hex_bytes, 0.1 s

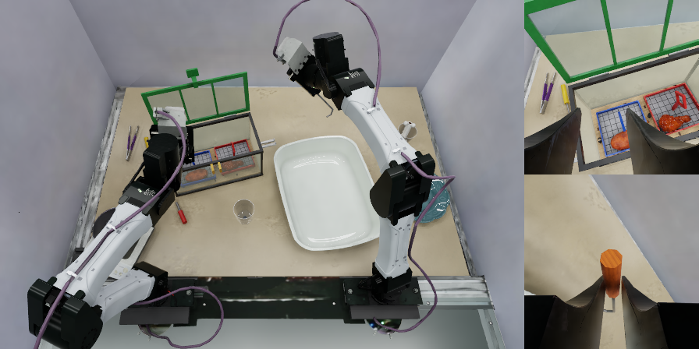R 118 705 680, -40 57 72, 57 -46 68, 16. L -219 721 494, -7 26 96, 99 13 4, 46. Camera 976, 0 88 47, 100 0 0

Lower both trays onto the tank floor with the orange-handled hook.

6C582488B84F737736FFF85B8818A385E8BE7E16AC
